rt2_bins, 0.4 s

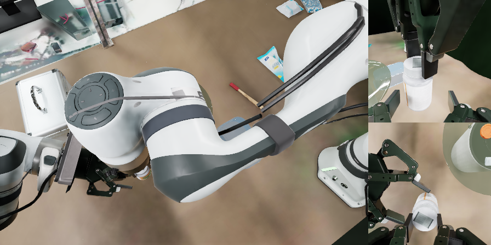R 277 108 305, 1 0 -100, 1 -100 0, 38. L 289 132 259, -55 -74 -39, -80 59 1, 74. Camera 115 84 880, 34 -21 -92, -50 -86 1

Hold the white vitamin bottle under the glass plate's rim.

0 129 128 128 128 126 128 255 122 118 123 129 128 128 71
